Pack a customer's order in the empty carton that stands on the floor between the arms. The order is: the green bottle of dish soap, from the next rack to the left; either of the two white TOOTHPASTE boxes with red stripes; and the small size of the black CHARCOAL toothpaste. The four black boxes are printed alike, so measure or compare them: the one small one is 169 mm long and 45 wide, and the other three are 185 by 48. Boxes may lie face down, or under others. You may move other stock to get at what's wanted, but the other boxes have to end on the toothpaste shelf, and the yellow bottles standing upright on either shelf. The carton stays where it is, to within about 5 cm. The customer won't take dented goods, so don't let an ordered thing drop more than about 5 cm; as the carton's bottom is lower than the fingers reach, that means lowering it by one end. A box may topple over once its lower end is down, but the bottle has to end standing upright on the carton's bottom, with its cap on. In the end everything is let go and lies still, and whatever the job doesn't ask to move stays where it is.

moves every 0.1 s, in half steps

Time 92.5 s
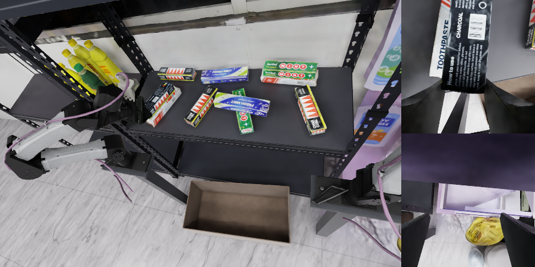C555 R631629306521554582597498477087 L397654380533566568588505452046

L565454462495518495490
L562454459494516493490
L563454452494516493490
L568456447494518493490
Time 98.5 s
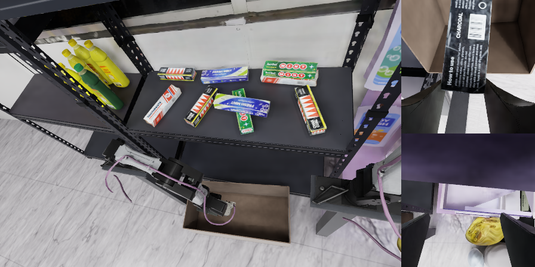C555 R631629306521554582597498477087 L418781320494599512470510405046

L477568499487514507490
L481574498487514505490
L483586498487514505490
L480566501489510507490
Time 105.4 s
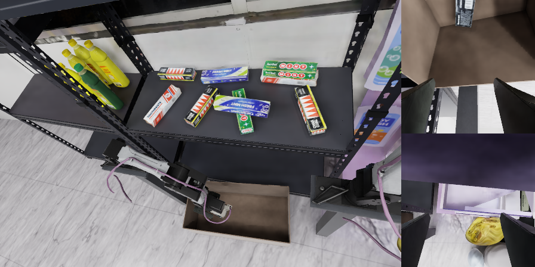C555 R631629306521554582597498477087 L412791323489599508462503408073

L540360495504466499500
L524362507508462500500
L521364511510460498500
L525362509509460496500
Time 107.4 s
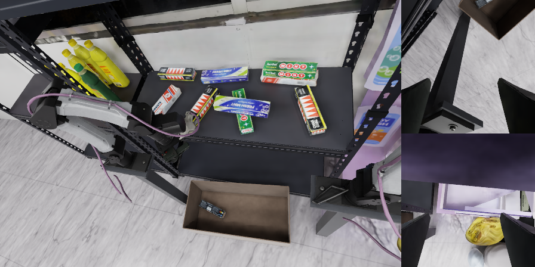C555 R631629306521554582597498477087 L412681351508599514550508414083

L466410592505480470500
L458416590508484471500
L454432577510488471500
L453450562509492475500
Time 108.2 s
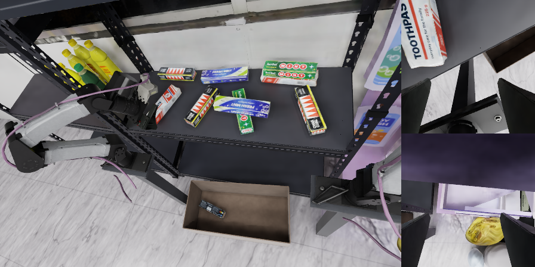C555 R631629306521554582597498477087 L395662376529589534572503431083

L474496521510502483500
L476504518510500483500
L473504517510498483500
L482504512510500483500
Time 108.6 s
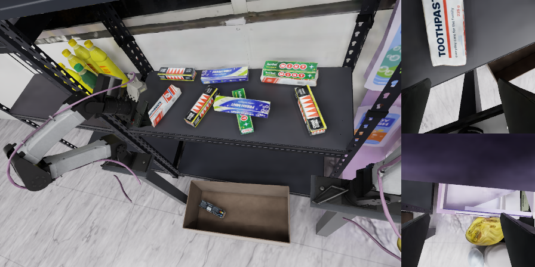C555 R631629306521554582597498477087 L389662381533584543577502436083

L488506509509502486500
L491508506507502486500
L497506507507504488500
L501504504504504489500
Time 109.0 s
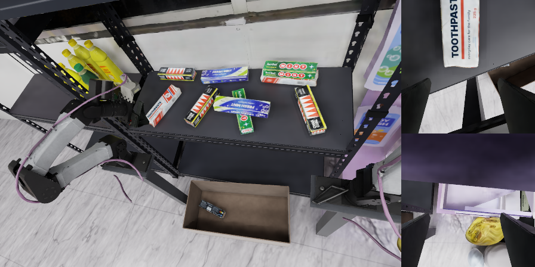C555 R631629306521554582597498477087 L385663383536579550580502440083

L500504502504504489500
L501504504505502488500
L501506504507502488500
L502506501504504489500
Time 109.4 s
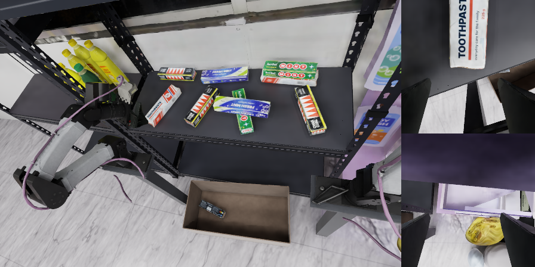C555 R631629306521554582597498477087 L383664384536576554582502442083

L506504499502506491500
L512500497501508494500
L514498499501508494500
L514498499501506494500
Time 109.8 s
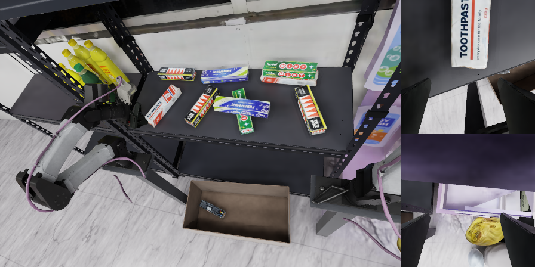C555 R631629306521554582597498477087 L382664384537575555582502442083

L514498499501506494500
L512498497499506494500
L512498497499504494500
L512498497499506494500
L512498497499506494500
L512498497499506494500
L512498497499506494500
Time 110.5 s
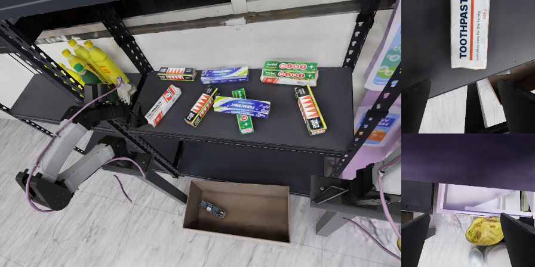C555 R631629306521554582597498477087 L383664384538575555581502442083

L512498497499504494500
L510500498499504496500
L510498498499504496500
L510498498499504496500
L508498498
L510498498
L510498498
L508498498
L508498498
L508498498
L510498498499504496500
L510498498
L508500498
L508498498
L514518505
L519538512499504496500
L519554510495504497500
L517558504493502497500
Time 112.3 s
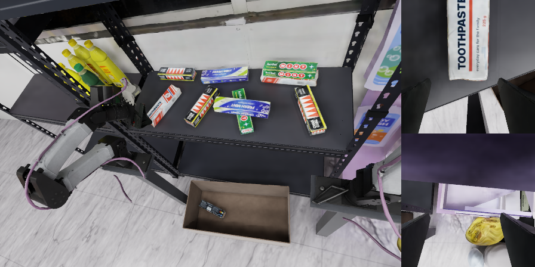C555 R631629306521554582597498477087 L385669387540573555580502440083

L515546501493500497500
L512538499495500497500
L511532502
L510530500
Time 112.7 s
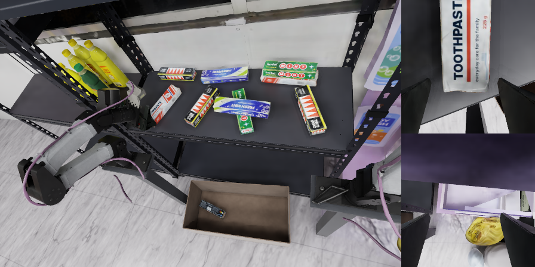C555 R631629306521554582597498477087 L386675388540573555580501440083

L508524498
L505516497
L505508497
L506506499
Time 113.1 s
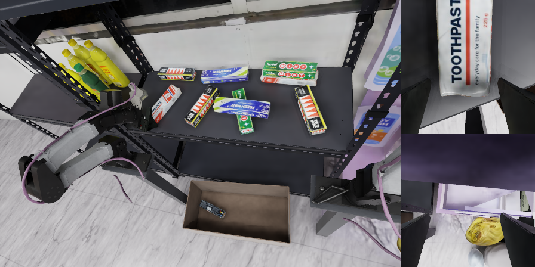C555 R631629306521554582597498477087 L387677388540574554580501440083

L506504499497500497460
L505504497495500497460
L505504497497500497460
L505504497498500499460
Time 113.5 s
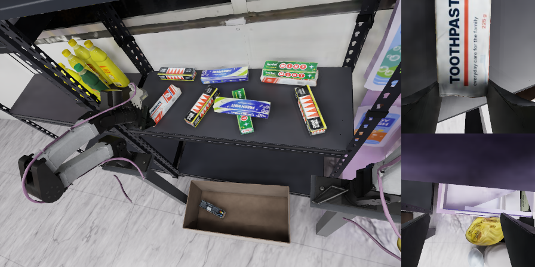C555 R631629306521554582597498477087 L387677388540574554580501440050

L503504497496500499460
L503504497496500499460
L503504497498500499460
L503504497498500499460
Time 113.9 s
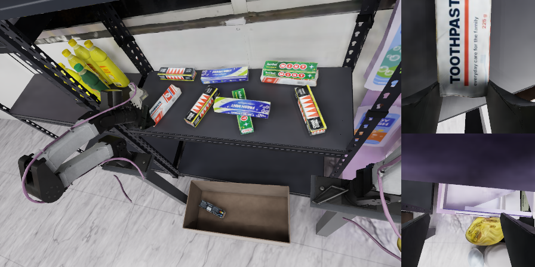C555 R631629306521554582597498477087 L387677388540574554580501440049

L503480497
L503456497
L504424499
L509398510
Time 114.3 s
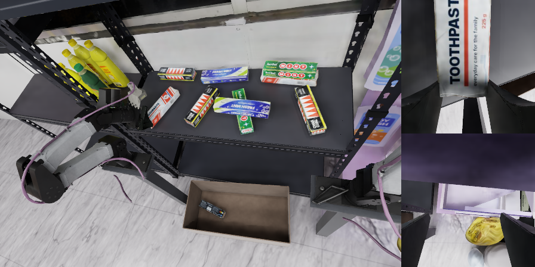C555 R631629306521554582597498477087 L385675385537579549580499440049

L515388521508500492490
L519386528514500490490
L518414524514502489490
L517442519512502491490
